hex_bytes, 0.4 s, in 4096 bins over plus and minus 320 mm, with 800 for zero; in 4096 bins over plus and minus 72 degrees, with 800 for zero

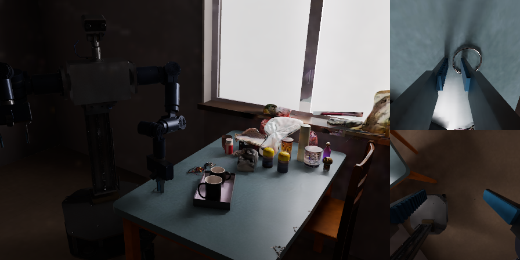R -758 544 1340, 14 96 -24, -91 3 -41, 92. L -168 846 1475, 0 100 0, -65 0 76, 20. Base. Camera 862, 0 34 94, 100 0 0

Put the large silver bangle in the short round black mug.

800800800800800800013800800818800800800CAB800800800
